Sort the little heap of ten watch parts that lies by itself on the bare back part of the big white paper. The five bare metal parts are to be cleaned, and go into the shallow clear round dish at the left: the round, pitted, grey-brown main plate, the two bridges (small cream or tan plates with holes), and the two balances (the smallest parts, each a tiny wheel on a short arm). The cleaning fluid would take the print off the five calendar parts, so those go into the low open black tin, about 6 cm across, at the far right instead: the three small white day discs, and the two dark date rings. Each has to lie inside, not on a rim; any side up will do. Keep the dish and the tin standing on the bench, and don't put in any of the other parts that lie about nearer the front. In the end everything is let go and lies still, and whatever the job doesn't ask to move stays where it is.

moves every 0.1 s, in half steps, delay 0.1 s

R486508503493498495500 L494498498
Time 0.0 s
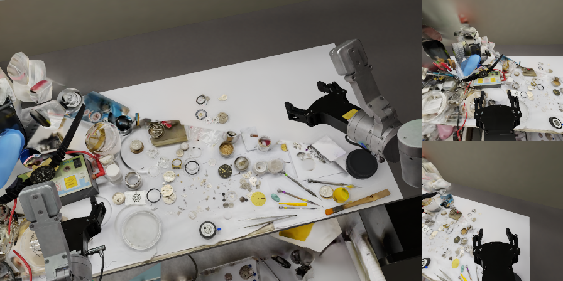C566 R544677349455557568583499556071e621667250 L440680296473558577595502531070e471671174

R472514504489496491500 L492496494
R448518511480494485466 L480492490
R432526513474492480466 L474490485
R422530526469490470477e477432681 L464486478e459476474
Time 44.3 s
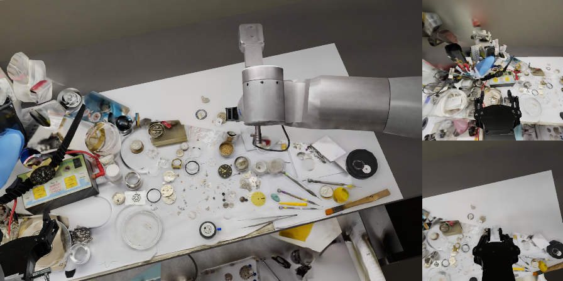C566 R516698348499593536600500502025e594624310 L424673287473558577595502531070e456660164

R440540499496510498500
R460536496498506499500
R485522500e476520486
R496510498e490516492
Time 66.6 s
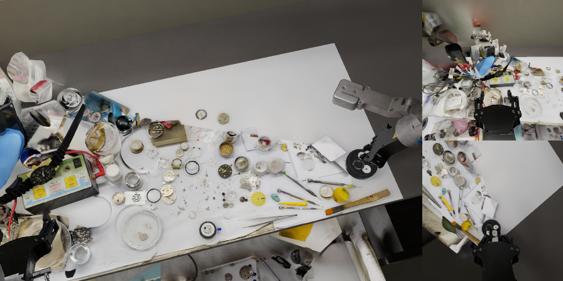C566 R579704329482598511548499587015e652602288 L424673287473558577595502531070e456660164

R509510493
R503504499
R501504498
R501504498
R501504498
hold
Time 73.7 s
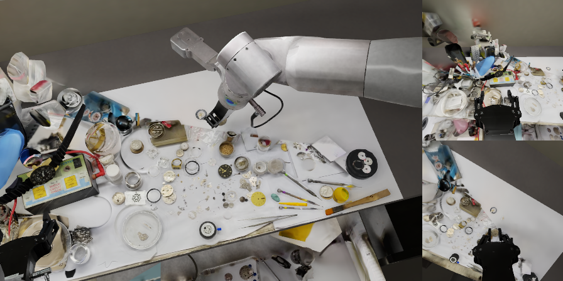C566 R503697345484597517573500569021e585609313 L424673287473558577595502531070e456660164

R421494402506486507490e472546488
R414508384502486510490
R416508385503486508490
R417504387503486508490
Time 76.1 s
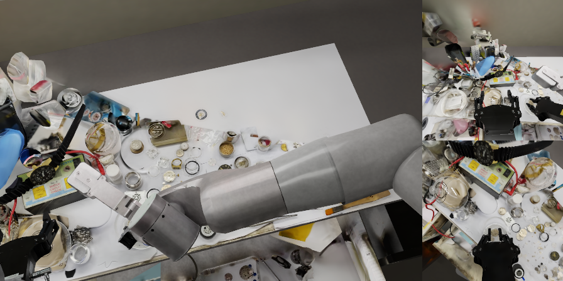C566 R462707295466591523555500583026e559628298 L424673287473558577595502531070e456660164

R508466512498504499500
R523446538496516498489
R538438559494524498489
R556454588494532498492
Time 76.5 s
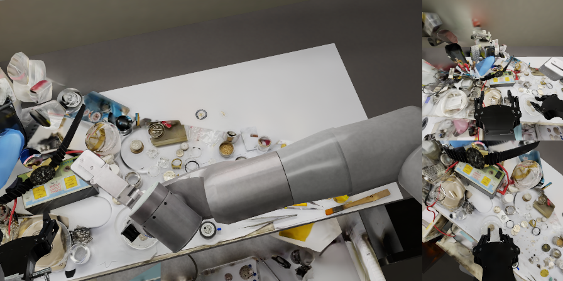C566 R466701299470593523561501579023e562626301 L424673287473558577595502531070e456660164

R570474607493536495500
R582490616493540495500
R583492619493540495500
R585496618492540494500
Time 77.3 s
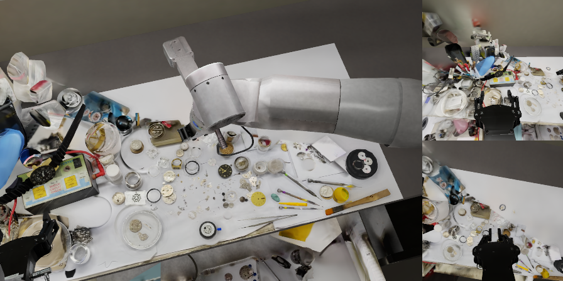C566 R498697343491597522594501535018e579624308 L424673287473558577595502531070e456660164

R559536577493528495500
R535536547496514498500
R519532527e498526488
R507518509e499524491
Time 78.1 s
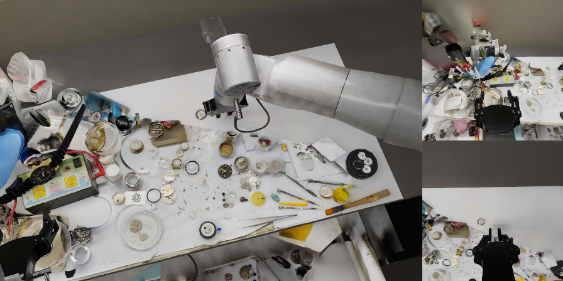C566 R507705354495598521597500523018e580627307 L424673287473558577595502531070e456660164

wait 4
R500506506
R498514510
R495522513
R495526513
R497524507
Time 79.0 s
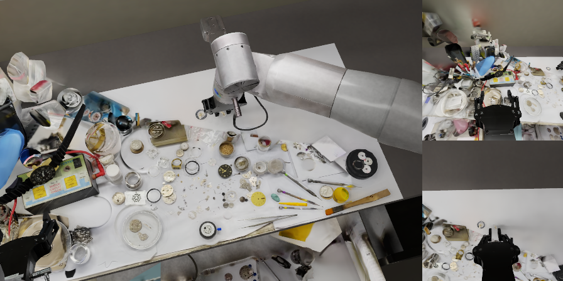C566 R506708357495598521597500523018e578628306 L424673287473558577595502531070e456660164

R498522506e483516489
R497516501e488516488
R496514494
R498510495
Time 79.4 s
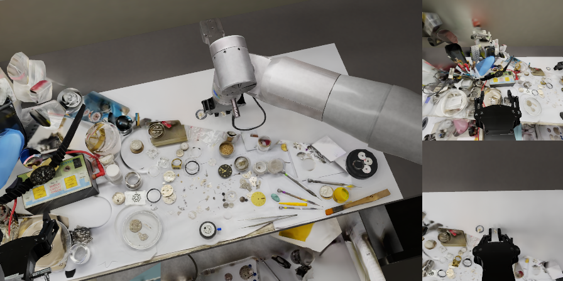C566 R506711358495598521597500523018e576630305 L424673287473558577595502531070e456660164

R500508496
R500508496
R502510496
R502512496500502500482
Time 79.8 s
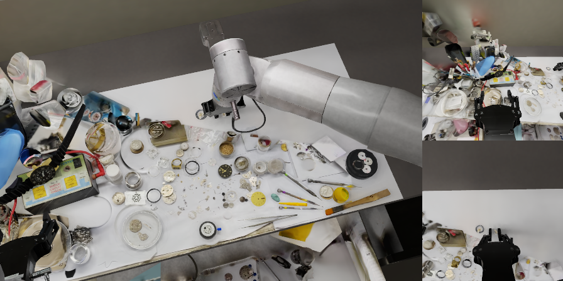C566 R506712358495598521597500523018e575630305 L424673287473558577595502531070e456660164

R502514496498502499482
R502510496498500499492
R502508496500500500494
R499498497500500500494
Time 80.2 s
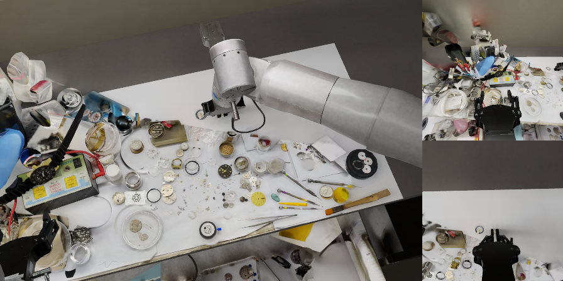C566 R506712358495598521597500522007e575630304 L424673287473558577595502531070e456660164

R497488501498500499494
R497472497
R495458496
R494454489
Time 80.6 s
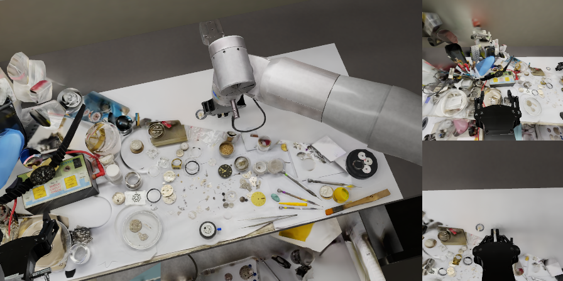C566 R506709357496598520597499522007e576630305 L424673287473558577595502531070e456660164

R496456483
R495466485e518504503
R498478490
R500492494
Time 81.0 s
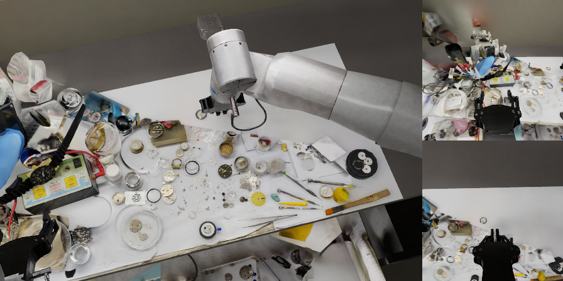C566 R506702354496598520597499523007e579629306 L424673287473558577595502531070e456660164

hold
hold
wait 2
R491490490502498501494
R484478480502496501494
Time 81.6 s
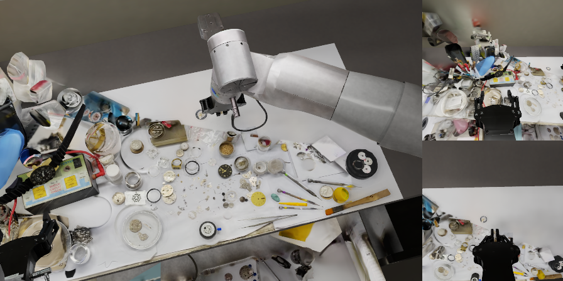C566 R506701353496598520597499523007e579630306 L424673287473558577595502531070e456660164

R466476458503484503494
R455476442507476505494
R441486419508468506494
R434496408508462506494
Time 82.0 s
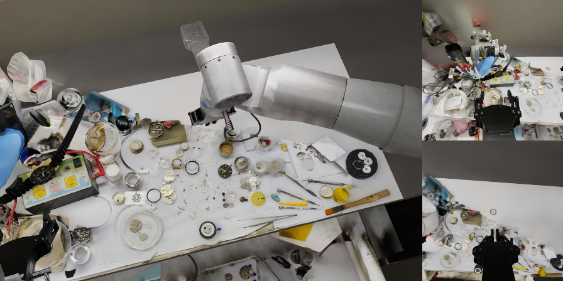C566 R498696344491597523594501534007e580630306 L424673287473558577595502531070e456660164

R424500397508460506494
R422502392508458506494
R421502389508458506494e464490494
R424502390507460505494e459484494
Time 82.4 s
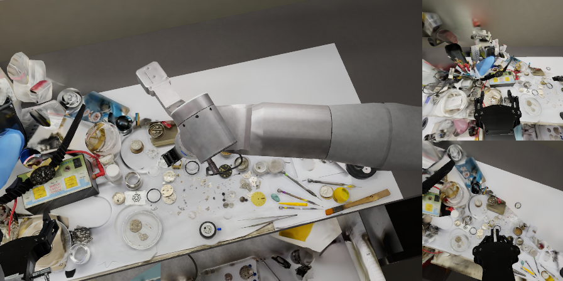C566 R482696321479595525579502561007e575631304 L424673287473558577595502531070e456660164

R426508402510460506494
R427518405510460506494
R446540417507466503494
R460552436506472502494
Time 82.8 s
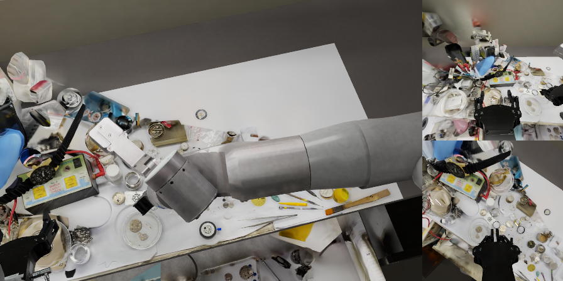C566 R469698306469592524563501578007e568631301 L424673287473558577595502531070e456660164

R479550463502486501494e478504486
R488540476e481502488
R494518493
R497506497
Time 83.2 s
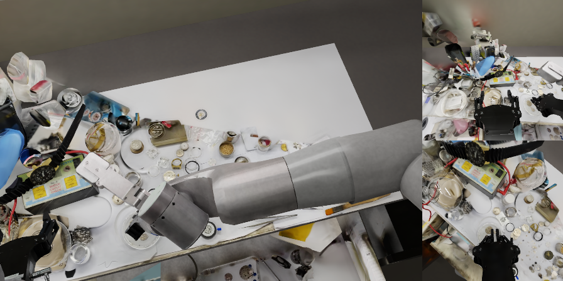C566 R465707299466591523556500583007e564632299 L424673287473558577595502531070e456660164

hold
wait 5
R500500500500500500514
R500500500500500500510
R502486505500502500507
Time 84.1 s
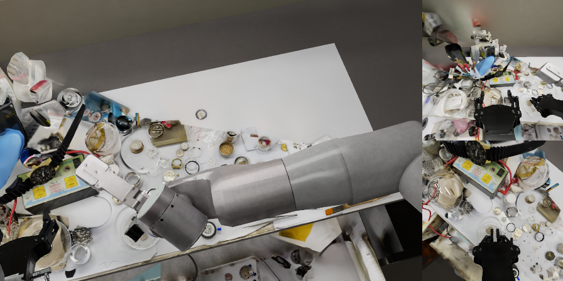C566 R465707298466591523555500583012e564632298 L424673287473558577595502531070e456660164

R506472511500506500500
R513450531498518499500
R521442548496530498500
R535452577498540499500
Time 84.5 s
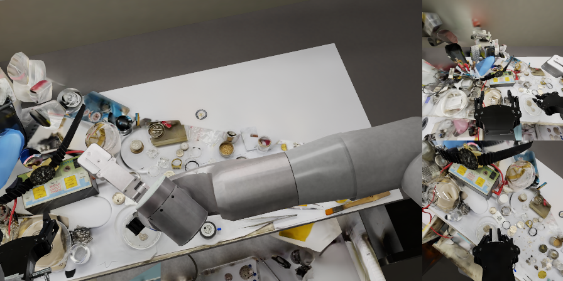C566 R468700303470592525565500576016e565630300 L424673287473558577595502531070e456660164

R547468595496544498500e527476524
R557486608496548498500e528478522
R559490620499550497500
R562496617495552496500
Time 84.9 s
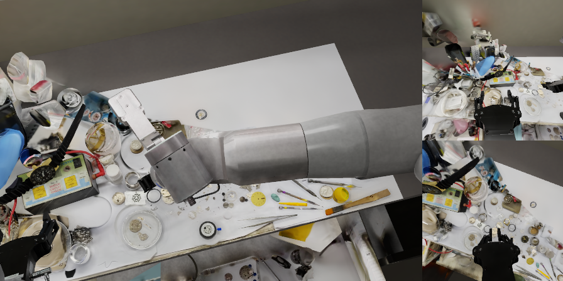C566 R476696320479593530584501554016e569627303 L424673287473558577595502531070e456660164

R560496616494552498500
R558504611496550498500
R558512606496548498500
R545524584496540498500
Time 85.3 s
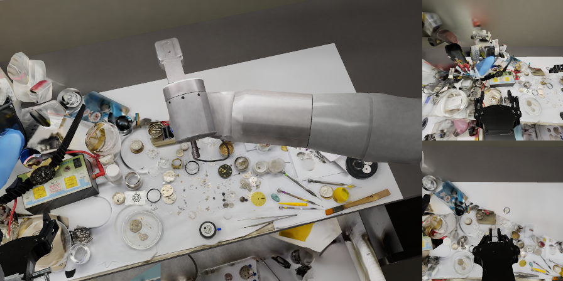C566 R490698344494595532599501517016e570626304 L424673287473558577595502531070e456660164

R532532563496534498500
R518532536498518499500
R512528522
R505516509e495514491
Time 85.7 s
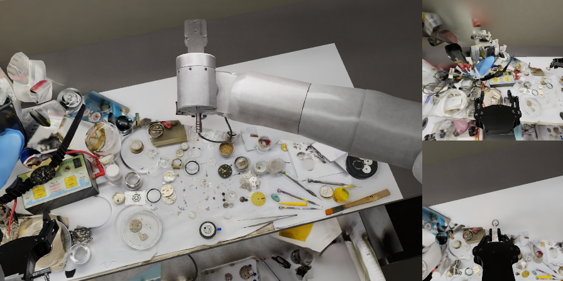C566 R494704354499595532600501502016e567627303 L424673287473558577595502531070e456660164

R504506502e497512492
R499504493
hold
hold
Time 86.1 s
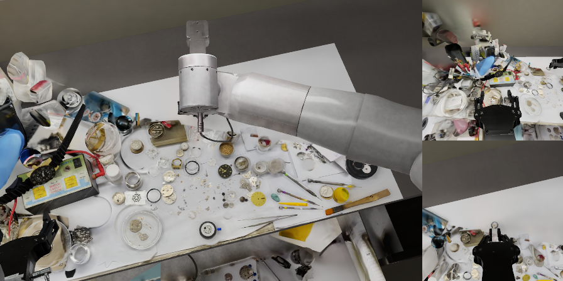C566 R495705354499595532600500502016e567628302 L424673287473558577595502531070e456660164

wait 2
R500506504
R500512511
R500520515
R500524515
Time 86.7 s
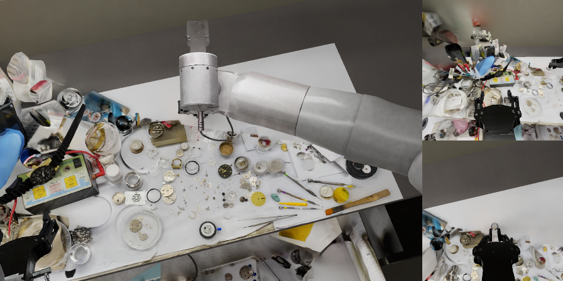C566 R495706356499595531600500503016e566628302 L424673287473558577595502531070e456660164

R500522511
R500520506
R499514502
R502510501
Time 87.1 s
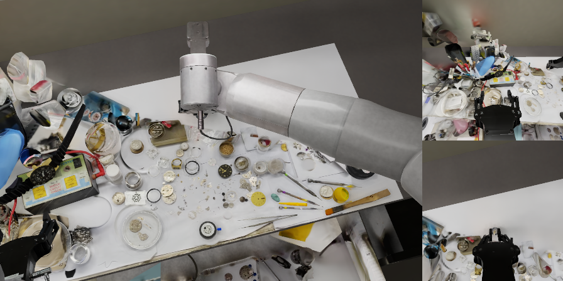C566 R495710358499595531600500502016e563629300 L424673287473558577595502531070e456660164

R500508500
R501510498
R502510496
R504510495
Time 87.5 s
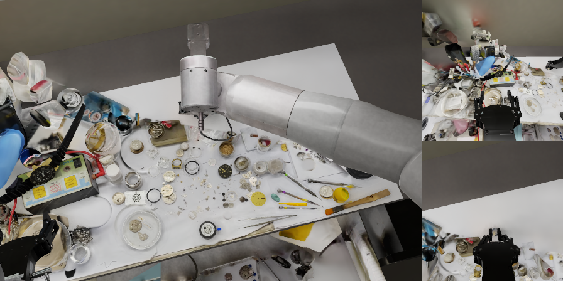C566 R495711358499595531600500502016e562629300 L424673287473558577595502531070e456660164

R504512495498500499484
R504514495498500499484
R500512494498500499493
R500510494500500500494
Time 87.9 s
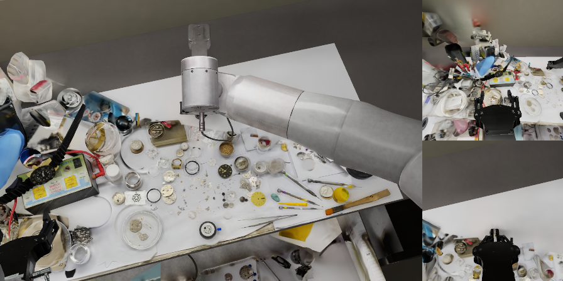C566 R495712358499595532600500502007e563629299 L424673287473558577595502531070e456660164

R497498497500500500494
R496488498498500499494
R496474494
R494460493
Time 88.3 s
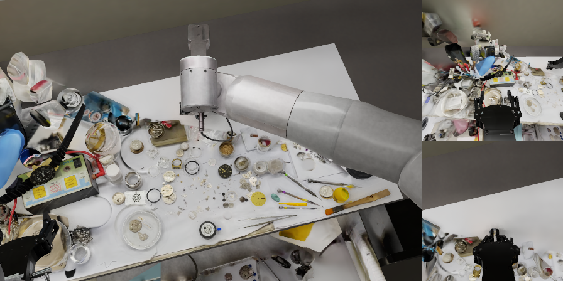C566 R495711357500595531600499502007e563629300 L424673287473558577595502531070e456660164

R494456484
R495454476e528506512
R496466479e523508507
R494482482
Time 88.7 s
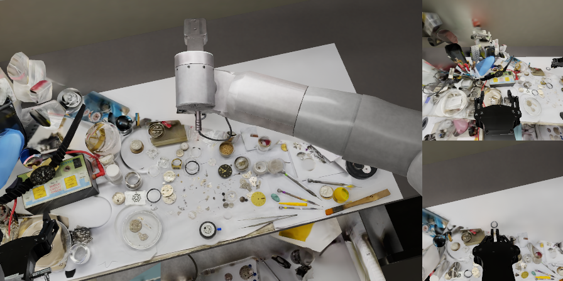C566 R494702354500595531600499502007e566628302 L424673287473558577595502531070e456660164

R501494492
hold
hold
hold
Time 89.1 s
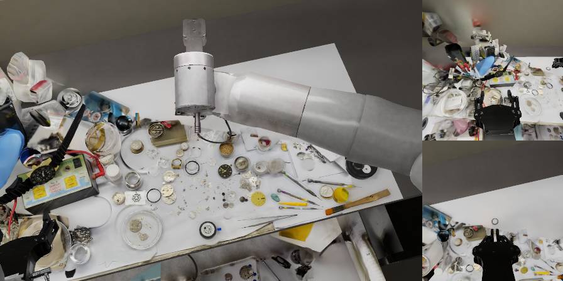C566 R494701352500595531600499502007e568629302 L424673287473558577595502531070e456660164

hold
R494490489499496502494
R488480478501494503494
R474476454504482502494
R465478438504470500494
R455484416506458502494
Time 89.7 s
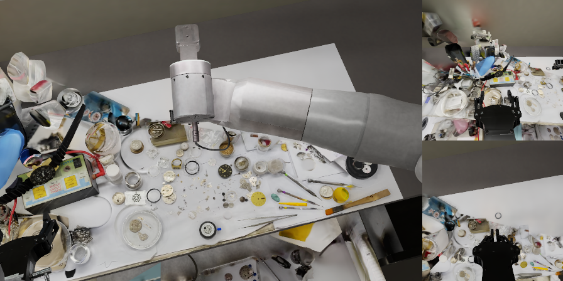C566 R490697345496595531599501511007e569628303 L424673287473558577595502531070e456660164

R447492402506452502494
R442502389506450502494
R440504384506450502494
R440502380504448502494
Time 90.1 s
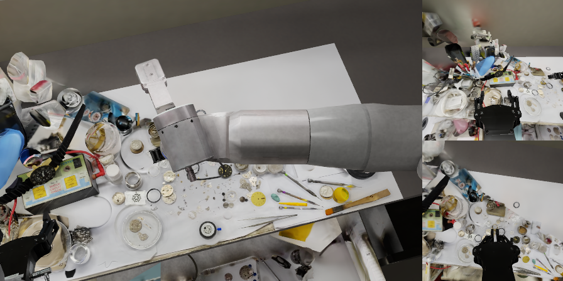C566 R480696326484593532591501542007e569628303 L424673287473558577595502531070e456660164

R441502382504448502494
R441512387506450502494
R445522388506452502494e463492485
R458540409504458502494e469494485
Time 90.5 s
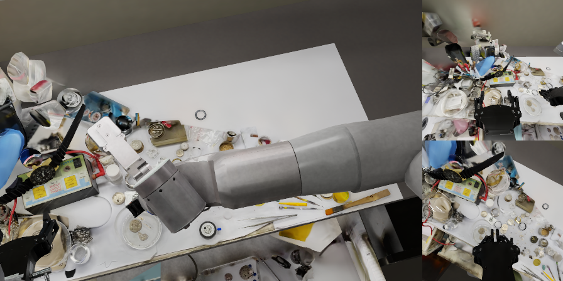C566 R468697303472592527571501571007e564629300 L424673287473558577595502531070e456660164

R468548437504464502494
R482546464503482499494
R493538475
R495520487
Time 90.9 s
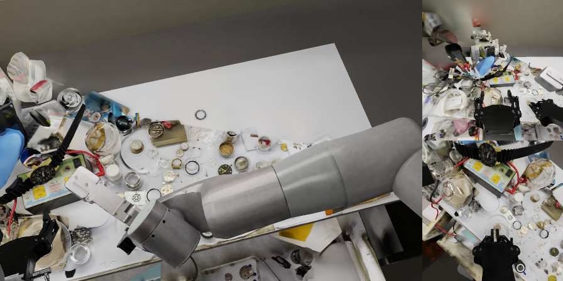C566 R462705292466591523556500583007e560630298 L424673287473558577595502531070e456660164

R499508493
hold
hold
R500502500500500500528
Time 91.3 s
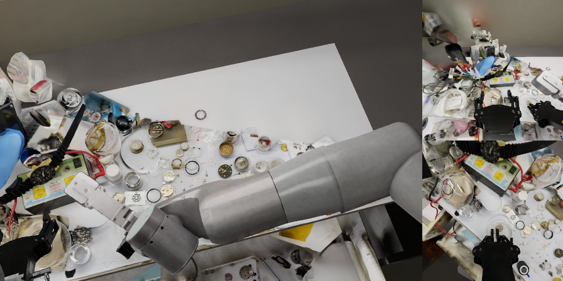C566 R462707291466591523556500583007e559631297 L424673287473558577595502531070e456660164

R500502500500500500528
R502486505500500500522
R506468511500502500505
R518448540499504497500
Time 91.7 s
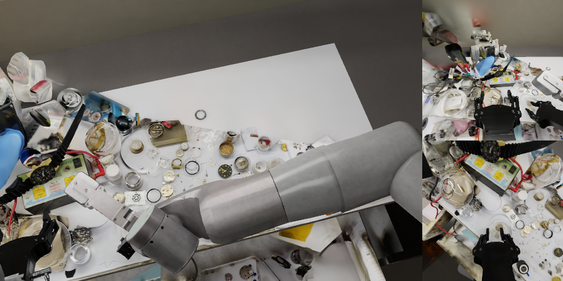C566 R462706291466591523556500583033e560630297 L424673287473558577595502531070e456660164

R527438561497504497500
R542454598497508497500
R554474616496510494500
R564490628497512492500
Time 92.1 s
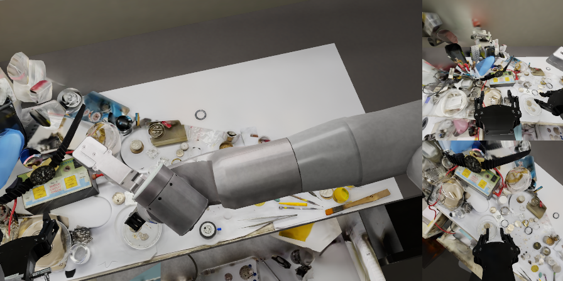C566 R471697306471594520559501581033e567624304 L424673287473558577595502531070e456660164

R563492630496512494500
R565494629496510494500
R565494629496512494500
R564498628496512494500e524490510
